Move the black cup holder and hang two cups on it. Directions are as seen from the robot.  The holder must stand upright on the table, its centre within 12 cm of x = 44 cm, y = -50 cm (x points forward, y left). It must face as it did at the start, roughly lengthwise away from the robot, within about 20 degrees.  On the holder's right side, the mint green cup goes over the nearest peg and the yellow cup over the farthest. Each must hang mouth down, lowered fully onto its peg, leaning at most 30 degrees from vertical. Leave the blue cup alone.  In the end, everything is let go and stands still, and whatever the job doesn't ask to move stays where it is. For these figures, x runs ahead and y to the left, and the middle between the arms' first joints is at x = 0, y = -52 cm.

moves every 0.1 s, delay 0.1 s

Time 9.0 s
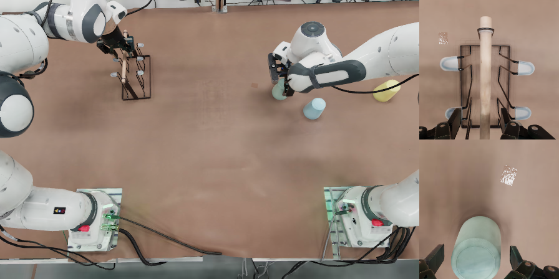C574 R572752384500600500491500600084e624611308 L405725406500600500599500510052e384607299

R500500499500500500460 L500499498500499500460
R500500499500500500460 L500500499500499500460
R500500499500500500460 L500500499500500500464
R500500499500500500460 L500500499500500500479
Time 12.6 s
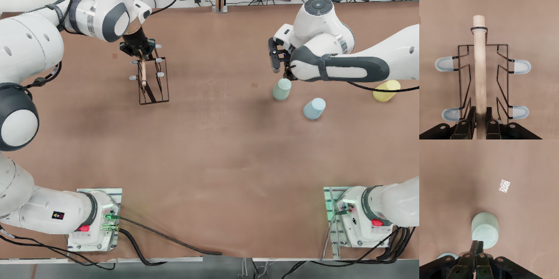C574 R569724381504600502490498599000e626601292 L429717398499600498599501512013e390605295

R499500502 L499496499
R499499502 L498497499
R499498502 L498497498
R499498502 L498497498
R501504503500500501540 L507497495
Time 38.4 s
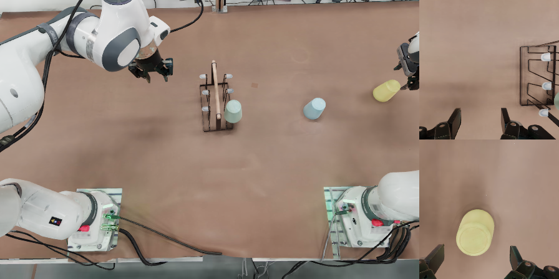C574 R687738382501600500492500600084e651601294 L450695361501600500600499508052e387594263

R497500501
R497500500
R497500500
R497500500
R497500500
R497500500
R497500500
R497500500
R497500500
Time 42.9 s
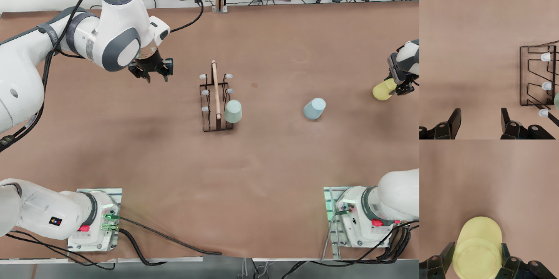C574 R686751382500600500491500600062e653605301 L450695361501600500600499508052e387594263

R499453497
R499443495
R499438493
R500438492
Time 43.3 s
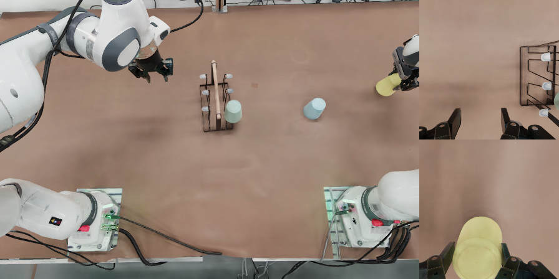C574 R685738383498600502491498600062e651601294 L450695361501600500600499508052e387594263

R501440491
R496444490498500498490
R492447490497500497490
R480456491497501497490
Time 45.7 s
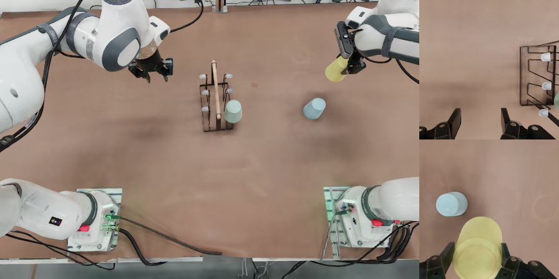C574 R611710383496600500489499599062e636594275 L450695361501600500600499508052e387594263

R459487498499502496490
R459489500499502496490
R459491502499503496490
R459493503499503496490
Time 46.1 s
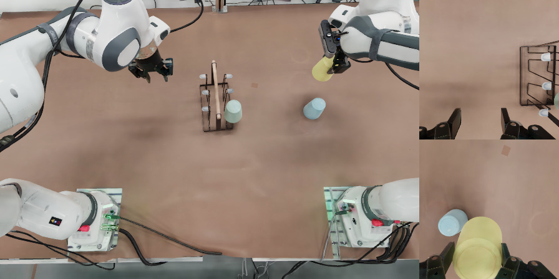C574 R597707381496600500489499599062e634594276 L450695361501600500600499508052e387594263

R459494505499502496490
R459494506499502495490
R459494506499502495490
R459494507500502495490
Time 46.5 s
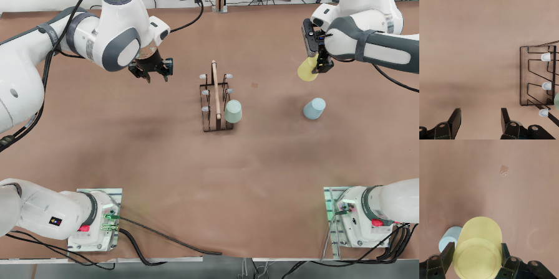C574 R584705381495600500489500599062e632595278 L450695361501600500600499508052e387594263

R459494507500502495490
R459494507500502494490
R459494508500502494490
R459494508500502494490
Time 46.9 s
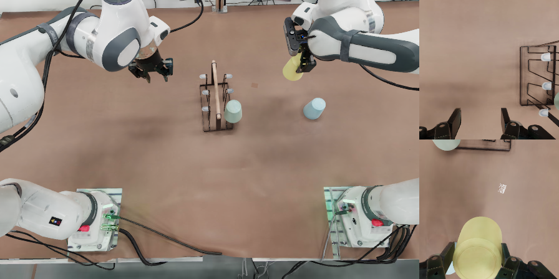C574 R568704381495600499489500599062e629597284 L450695361501600500600499508052e387594263

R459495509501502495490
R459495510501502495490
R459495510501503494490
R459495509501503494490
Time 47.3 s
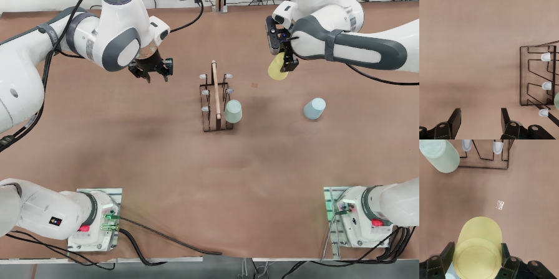C574 R555702381495600499489501599062e626599288 L450695361501600500600499508052e387594263

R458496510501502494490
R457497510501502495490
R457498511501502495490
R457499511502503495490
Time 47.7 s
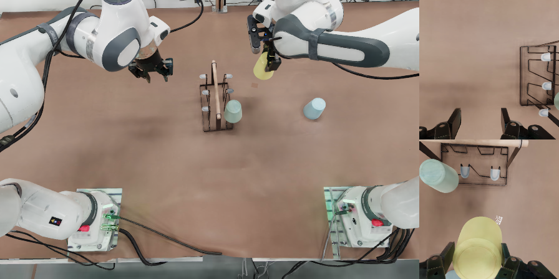C574 R541701381495600498488502599061e621603294 L450695361501600500600499508052e387594263

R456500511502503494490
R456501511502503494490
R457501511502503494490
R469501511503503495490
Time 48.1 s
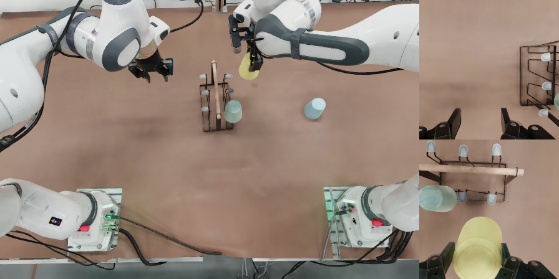C574 R525701381496600497489502599061e615609301 L450695361501600500600499508052e387594263

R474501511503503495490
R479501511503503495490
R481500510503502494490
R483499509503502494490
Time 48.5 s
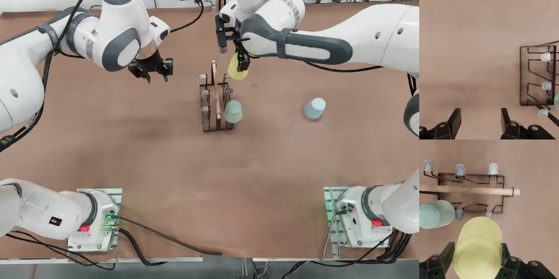C574 R518702382495600497488503599061e610613304 L450695361501600500600499508052e387594263

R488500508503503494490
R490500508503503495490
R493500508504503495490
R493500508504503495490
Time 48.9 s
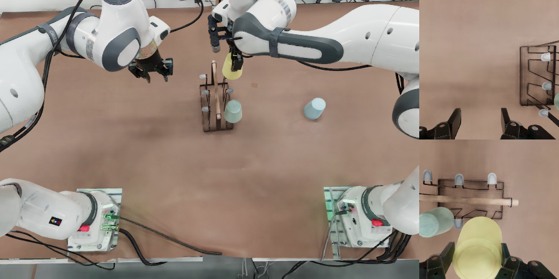C574 R514702382495600496488503599061e608616306 L450695361501600500600499508052e387594263

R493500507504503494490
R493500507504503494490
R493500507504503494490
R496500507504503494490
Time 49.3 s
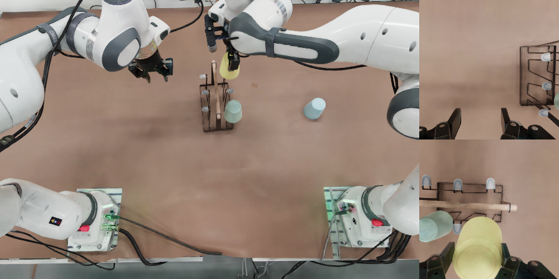C574 R511702382495600496489503599061e606617307 L450695361501600500600499508052e387594263

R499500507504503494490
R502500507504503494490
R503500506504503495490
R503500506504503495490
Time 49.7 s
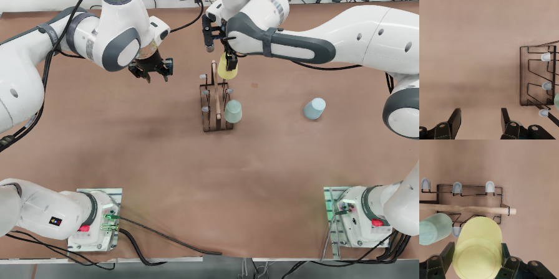C574 R511702382496600497489503599061e605618308 L450695361501600500600499508052e387594263

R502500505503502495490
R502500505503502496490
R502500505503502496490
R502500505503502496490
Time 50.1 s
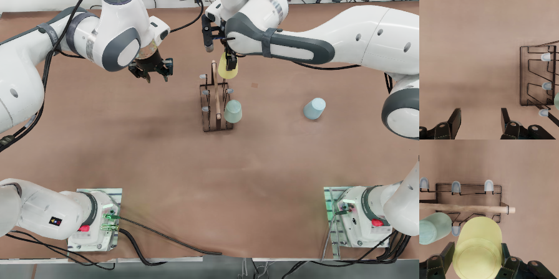C574 R511702382497600497490503599061e605619308 L450695361501600500600499508052e387594263

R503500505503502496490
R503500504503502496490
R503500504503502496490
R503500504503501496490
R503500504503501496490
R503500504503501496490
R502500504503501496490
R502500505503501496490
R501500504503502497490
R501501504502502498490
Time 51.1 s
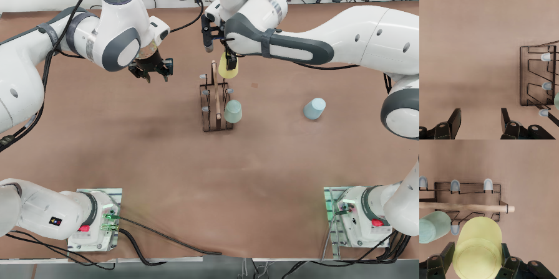C574 R511702383498600498490502599061e604619308 L450695361501600500600499508052e387594263

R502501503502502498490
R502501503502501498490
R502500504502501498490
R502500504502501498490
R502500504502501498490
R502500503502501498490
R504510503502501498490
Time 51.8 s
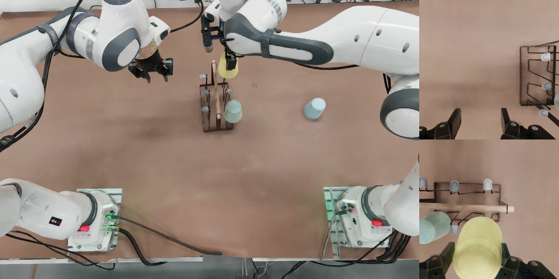C574 R511702383498600498490502599061e604619308 L450695361501600500600499508052e387594263

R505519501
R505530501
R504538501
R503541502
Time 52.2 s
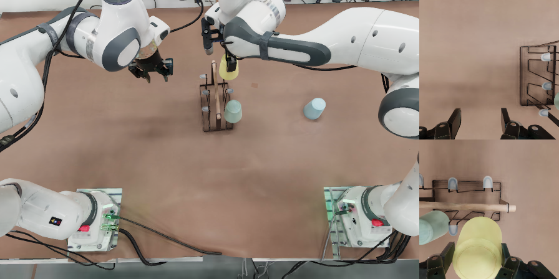C574 R511708383500600498490502599061e604620309 L450695361501600500600499508052e387594263

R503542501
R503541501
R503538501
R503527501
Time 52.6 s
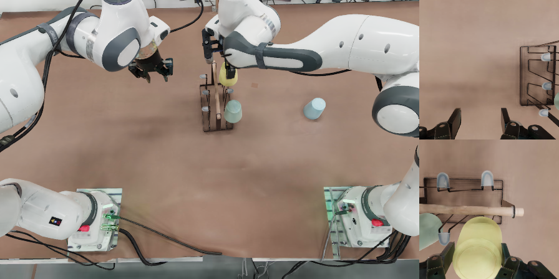C574 R511721383500600497490503599061e603623311 L450695361501600500600499508052e387594263

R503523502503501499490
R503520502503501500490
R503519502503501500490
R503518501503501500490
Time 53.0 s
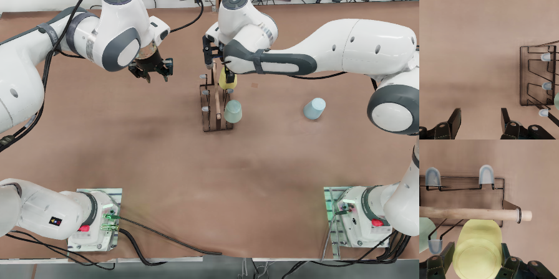C574 R511727383500600497490503599061e602625312 L450695361501600500600499508052e387594263

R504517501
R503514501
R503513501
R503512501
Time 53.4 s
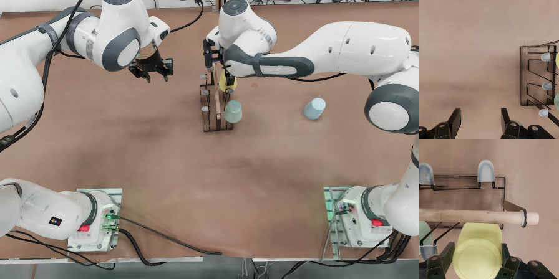C574 R511731383499600497490503599061e602626313 L450695361501600500600499508052e387594263

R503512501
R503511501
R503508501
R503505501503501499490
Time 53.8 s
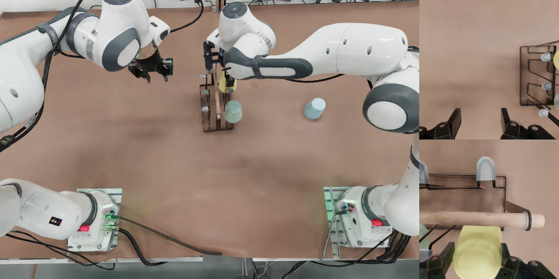C574 R511733383499600497490503599061e601627314 L450695361501600500600499508052e387594263

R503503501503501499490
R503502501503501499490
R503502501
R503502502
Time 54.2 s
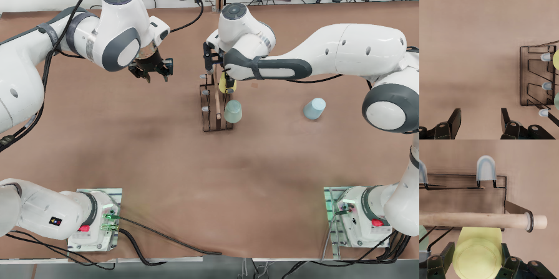C574 R511734383500600498490502599061e601627314 L450695361501600500600499508052e387594263

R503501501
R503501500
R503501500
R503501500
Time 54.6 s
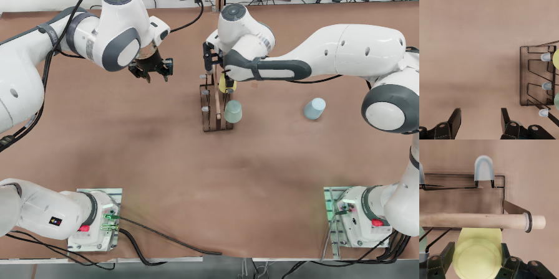C574 R511734383500600499491501600061e601627313 L450695361501600500600499508052e387594263

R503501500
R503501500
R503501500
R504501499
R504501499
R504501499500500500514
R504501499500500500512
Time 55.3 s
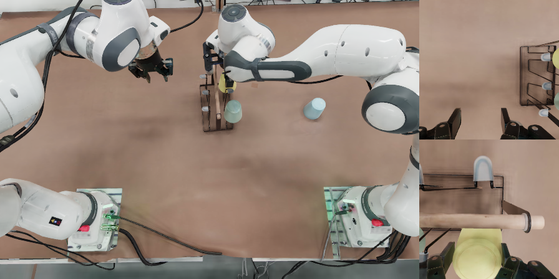C574 R511734383500600500491500600061e601627313 L450695361501600500600499508052e387594263

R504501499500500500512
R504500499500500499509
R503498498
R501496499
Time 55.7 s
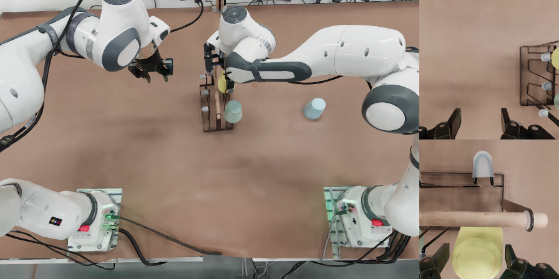C574 R512735384500600500491500600073e601626313 L450695361501600500600499508052e387594263

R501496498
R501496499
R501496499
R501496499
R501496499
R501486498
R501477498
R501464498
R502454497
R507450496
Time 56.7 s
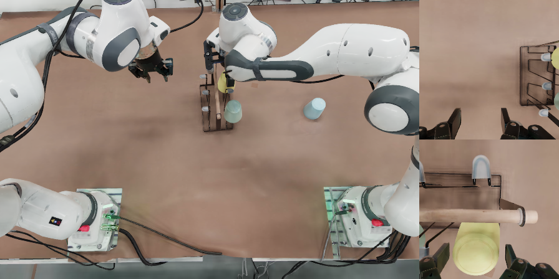C574 R513727385501600503491498600073e602624311 L450695361501600500600499508052e387594263

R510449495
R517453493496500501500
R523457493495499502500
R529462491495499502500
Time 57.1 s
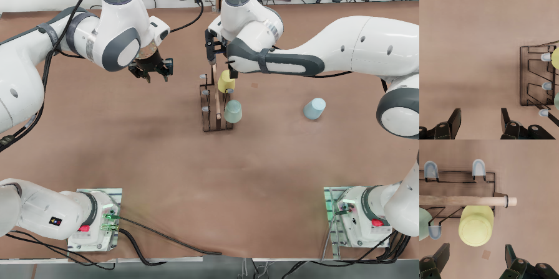C574 R516715386502600505492495600073e605619308 L450695361501600500600499508052e387594263

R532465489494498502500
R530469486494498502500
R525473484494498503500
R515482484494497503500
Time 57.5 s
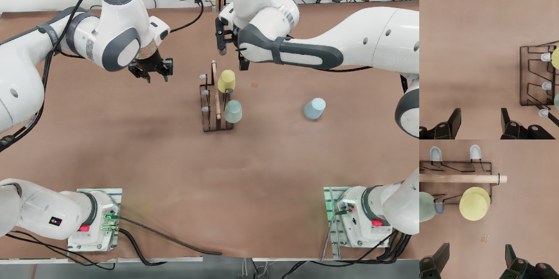C574 R526705387502600505493495600073e610613304 L450695361501600500600499508052e387594263

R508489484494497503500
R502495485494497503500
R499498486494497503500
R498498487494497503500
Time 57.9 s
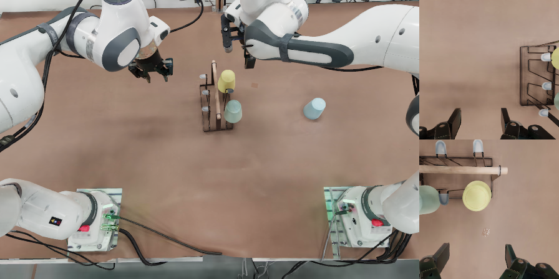C574 R528703387503600505493495600073e612611303 L450695361501600500600499508052e387594263

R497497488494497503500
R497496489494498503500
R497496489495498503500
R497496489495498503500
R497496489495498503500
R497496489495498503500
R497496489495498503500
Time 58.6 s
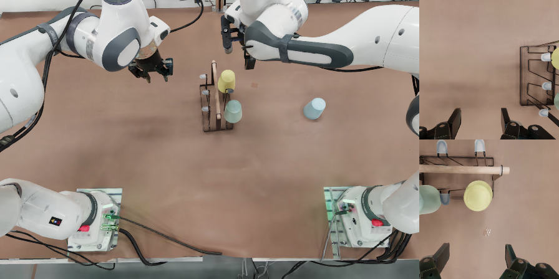C574 R527704386502600504492496600073e612611303 L450695361501600500600499508052e387594263

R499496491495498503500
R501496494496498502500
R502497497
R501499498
